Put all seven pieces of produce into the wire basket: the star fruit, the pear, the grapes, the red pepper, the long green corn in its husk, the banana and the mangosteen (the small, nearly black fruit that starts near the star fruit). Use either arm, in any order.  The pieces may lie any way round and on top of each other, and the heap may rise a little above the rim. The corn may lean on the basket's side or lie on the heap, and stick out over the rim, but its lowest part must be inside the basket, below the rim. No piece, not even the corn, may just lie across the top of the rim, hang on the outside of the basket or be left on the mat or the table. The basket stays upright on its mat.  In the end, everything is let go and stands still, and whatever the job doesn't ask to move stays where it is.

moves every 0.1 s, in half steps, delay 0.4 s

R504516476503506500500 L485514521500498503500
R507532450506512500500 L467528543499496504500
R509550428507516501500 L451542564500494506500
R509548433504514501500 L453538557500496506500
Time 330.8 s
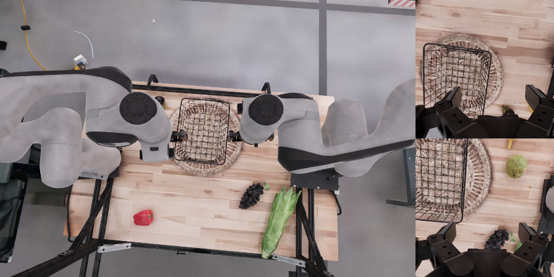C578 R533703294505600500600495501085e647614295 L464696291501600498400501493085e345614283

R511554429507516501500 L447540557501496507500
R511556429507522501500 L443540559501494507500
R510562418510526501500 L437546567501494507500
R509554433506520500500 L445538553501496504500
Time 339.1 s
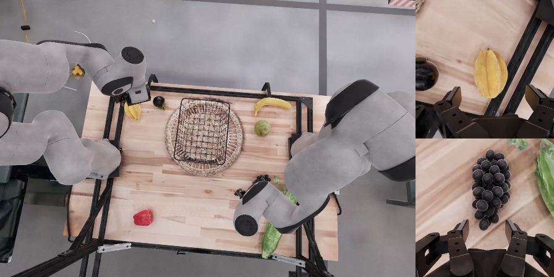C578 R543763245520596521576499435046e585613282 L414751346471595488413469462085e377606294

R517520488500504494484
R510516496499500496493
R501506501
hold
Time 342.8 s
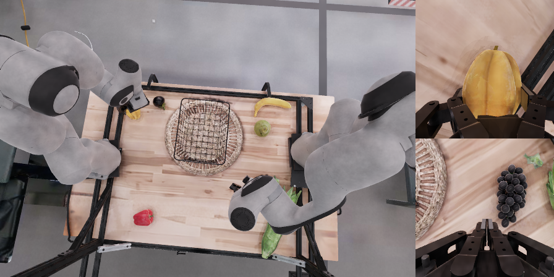C578 R537752251516596522579501439001e598609283 L406775345474595481422468446063e404612310

L500504494
R518498498499504501540 L500474494
R535494498497506503540 L500444494
R534494500497504503540 L500442494
R538500498497504506540 L508418489
R540506497496504507540 L517402483
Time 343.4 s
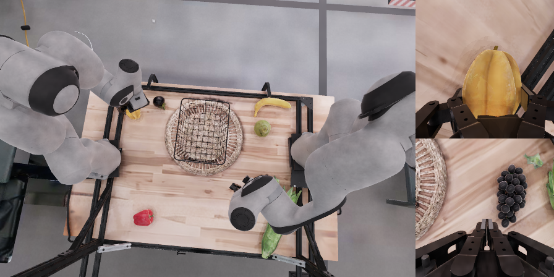C578 R537752251517596522579500439003e599609283 L406775345474595481422468446063e403612310

R544516495496504507540 L520390477
R532516495496502507540 L517410477
R534516497497502509536 L522410471
R535516495494504509527 L526410464
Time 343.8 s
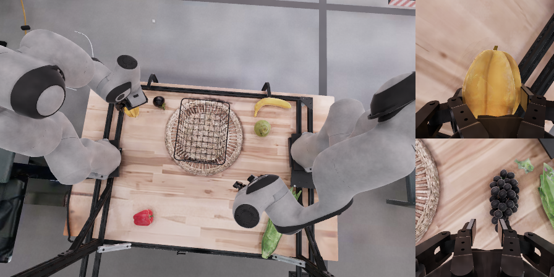C578 R541751251518596520577499436031e603608283 L405770346474595482421468447062e398610307

R541518492494506509518 L532406459
R537514494494504509508 L545406454
R528508494497502509500 L553408451
R517504494497500509500 L542430460
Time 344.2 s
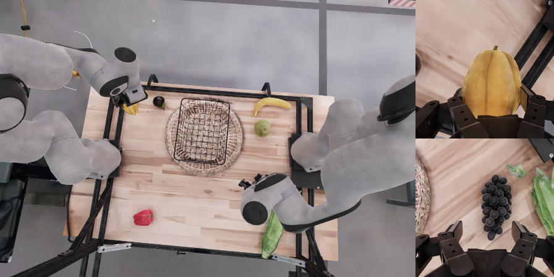C578 R548753252518597518575499434072e608608282 L409757345475595481421468447062e381606297

R507502493499498507500 L549438456
R500502492499498507500 L556444451
R497502492497498506500 L564444446500494503490
R498504490497498506500 L552454456501496504490
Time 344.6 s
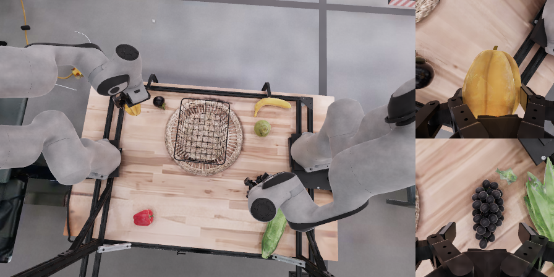C578 R553755252518597516573498432085e611607282 L415746340475595481421469448062e370606289

R498504490 L555458456501496504490
R500504492 L559462451500496506490
R500502494 L570462445500494506490
L555468456500496506490
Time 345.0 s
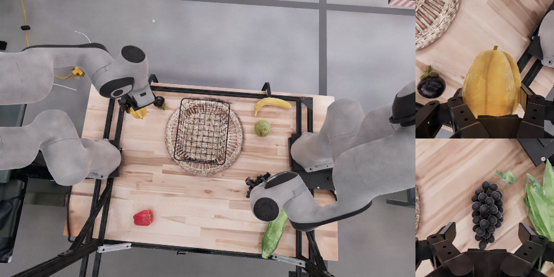C578 R554755252517597516573499432085e613607282 L424740335476595482420470448062e365607286

L557472456500496506490
L559478454500494506490
L570480448500494508490
L555484458500496508490
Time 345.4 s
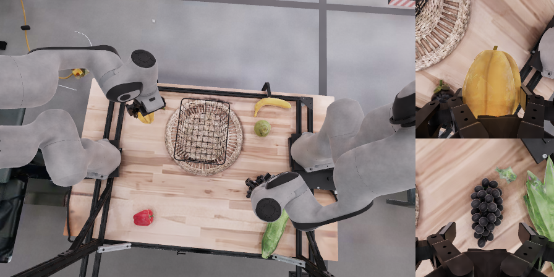C578 R554755251514598515574500433085e614607282 L433735328476595482420470448062e366607286

L559488457502496510490
L562490457502496510490
L572490450500494508490
L558492461500494508490
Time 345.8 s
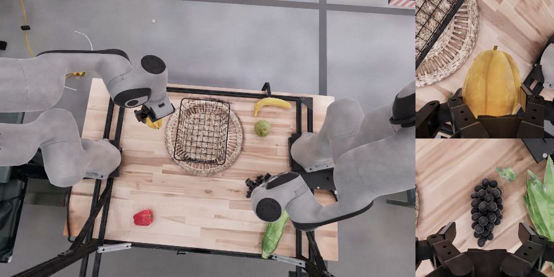C578 R554755251514598515574500433085e614607282 L443733322478596481420471448062e368606287

L562494460500496508490
L566496458501496507490
L576496451501494507490
L560496461503494508490
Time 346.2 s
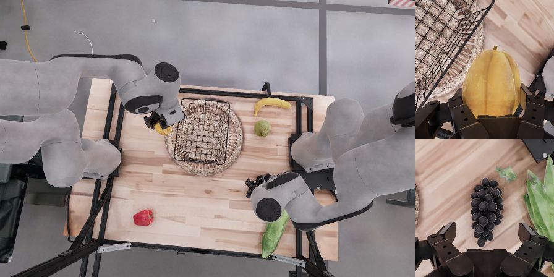C578 R554755251514598515574500433085e614607282 L452732316477596481420471448062e374605288

L565500460503494508490
L566500458501494507490
L569500458501494507490
L563500461503496506490
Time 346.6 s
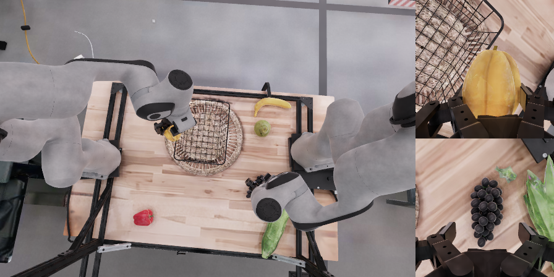C578 R554755251514598515574500433085e614607282 L461731310477595481420470448062e381605289

L555500467503496506490
L546500473503494506490
L538498478503494506490
L531498483503494506490
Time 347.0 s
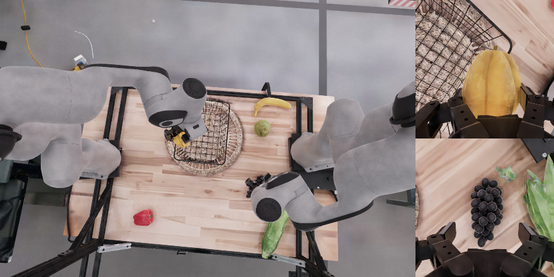C578 R554755251514598515574500432085e614607282 L471732304476595481420470448062e389605289

L525496486503494506490
L522496486503494506490
L520494486503494506490
L518494484503494506490
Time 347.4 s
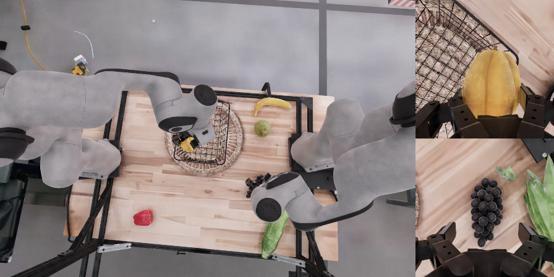C578 R554755251514598515574500432085e614607282 L477732300476595481420469448062e395606289

L517494486503494506490
L511494489503494506490
L506494491503494506490
L501494493503494506490
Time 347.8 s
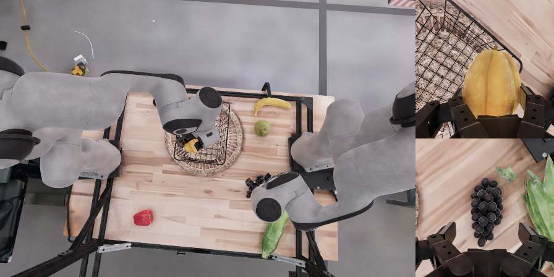C578 R554755251514598515574500432085e614607282 L480732298476595481420469448062e397607289

L500494494503494506490
L500494494501496504490
L500494494501496504490
L500494494501496504490
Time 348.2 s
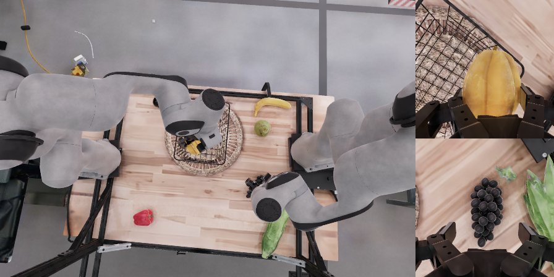C578 R554755251514598515574500432085e614607282 L482733297476595481420470448062e399607289

L499494499
L499496501
L497498506
L497500506
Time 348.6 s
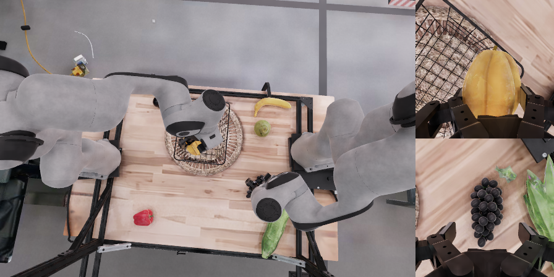C578 R554755251514598515574500432085e614607282 L482732296476595481421469447062e399607289

L499502504
hold
hold
hold
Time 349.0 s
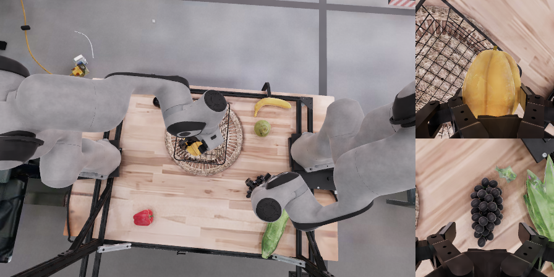C578 R554755251514598515574500432085e613607282 L482732296475595481422468446062e399607289

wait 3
R503520503 L499530501
R509538506 L497560503
R511558508 L497588503
R510556507 L497578503
R513564507499504499500 L496586499
R511568506 L497588497500502497490
R511576506 L499596496
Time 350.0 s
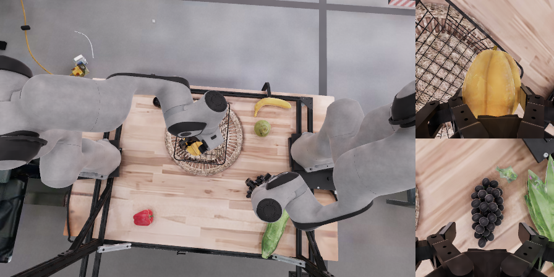C578 R554756251513598516574501433085e612608282 L482735296474595481423468445062e401607289

R514564503496502496500 L499578493
R516564498494502494500 L498580490
R514558497493504493500 L500574492496500496490
R511554497493504496500 L501570490496500493490
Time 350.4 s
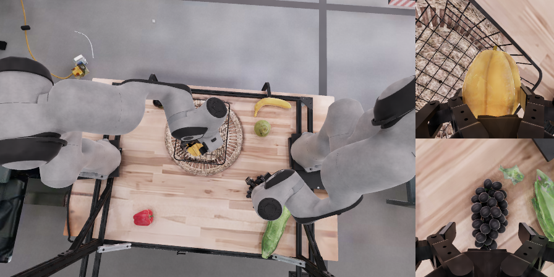C578 R554763253512598518574504433085e603608282 L482747298472595483423468445062e410610289

R510550496493504496500 L500564492496500493490
R507544493493504496500 L500556492496500493490
R507536490494502494500 L500542492497500494490
R505530486496502496500 L501534493497500494490
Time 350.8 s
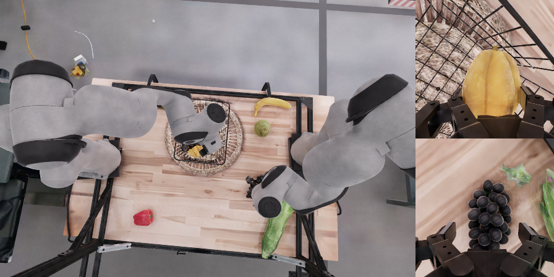C578 R556769255512597519574504433085e593610283 L481756298471594484423467445062e417613289

R505526486 L503528491496500493490
R504524487 L504526493496500493490
R506522489 L504526493494500494490
R504522490 L503524494496500496490
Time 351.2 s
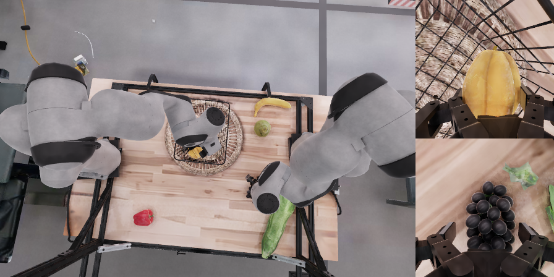C578 R557775256513598518573503432085e584612284 L481765297471595484423467445062e423616289

R504522490 L506522494496498496490
R504522490 L507520496496498493490
R506520489 L510516496496498493490
R506518489 L508512494496500493490
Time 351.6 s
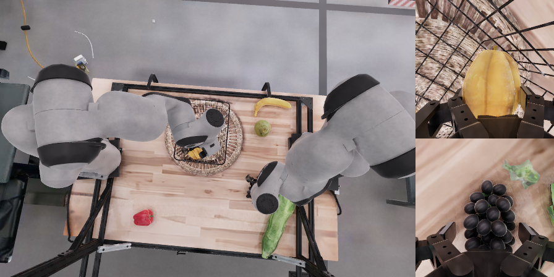C578 R557776256513598518573503432085e581613284 L481768297471594484423467446062e425617289

R506514489 L507508496496500493490
R503514489 L508506494496500493490
R503512489494500497460 L507504496496500493524
R503512491496500499460 L507504496497498494524
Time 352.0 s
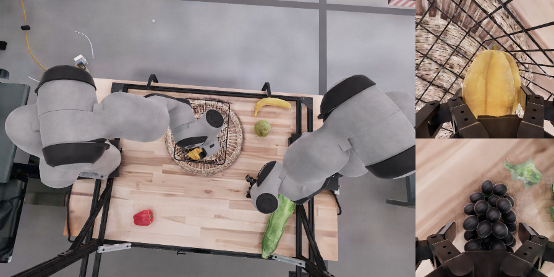C578 R557777256513598518573503432085e580614284 L480770297471594484423467445062e427618289

R503510494497500497460 L503504497496498496524
R503506497499500499460 L500504500497500497517
R501502499499500499460 L497502500499500499508
R501502499499500499460
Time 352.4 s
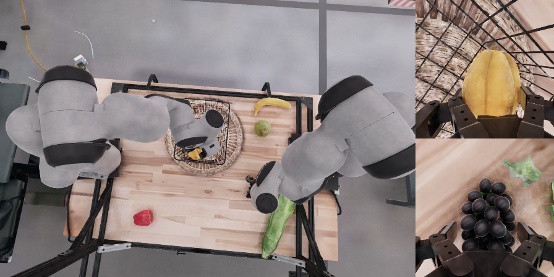C578 R557778255513598517573502432077e579615284 L481771297472595484422468446065e427619289

R501502499500500500460 L496500499
R501502499500500500460 L496500499
hold
hold
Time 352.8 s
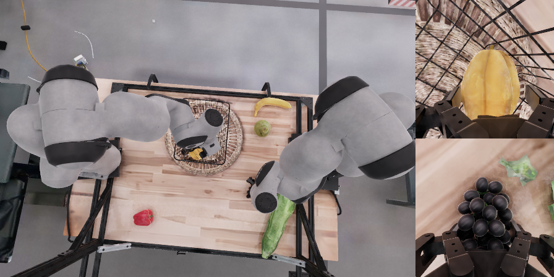C578 R557779255514598516573501432057e577615284 L482771297474595482422468446085e427619290

hold
hold
hold
hold
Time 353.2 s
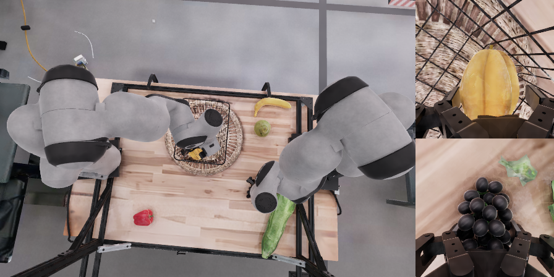C578 R557779255514598516573501432057e577615284 L481771297474595482422468446085e427619290

hold
hold
hold
hold
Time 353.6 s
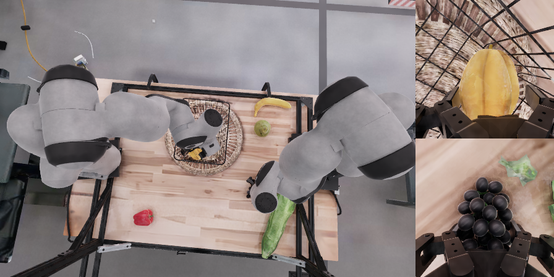C578 R557779255514598516573501432057e577615284 L481771297474595482422468446085e427619290

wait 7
R500468500 L500464500
R499436501 L500432500
R483400520 L489394511501498499500
R467370548503494503490 L476364524503496500500
R451364587507492507490 L461372543506494500500
R461392591510492510490 L461408534504496501500
R463402595510494510490 L452432540506496500500
R470416594509496506490 L447454546504496501500
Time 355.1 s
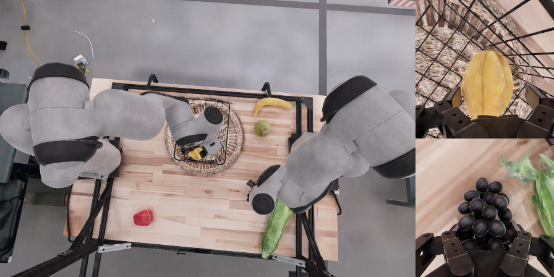C578 R557774250518598511571495429057e584613284 L483764297476595482422470446085e422616290

R466418595506496500490 L444462557506494503500
R463420592 L444462563506494503500
R459422591 L440462570507494501500
R456424585 L437464576507494499500
